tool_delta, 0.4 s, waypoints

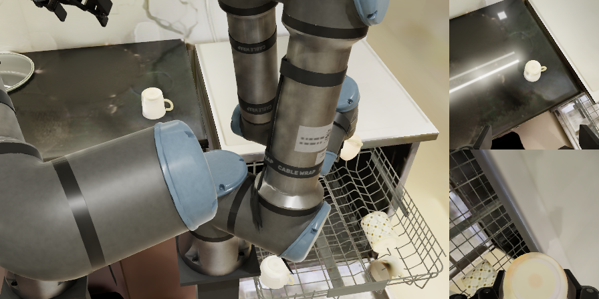R 287 773 890, 23 84 50, 31 -55 78, 63. L -276 432 864, 14 88 46, 96 -1 -28, 88. Camera 805, 0 67 74, 100 0 0

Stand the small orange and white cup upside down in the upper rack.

R494413536514543573459 L500500500500500500500
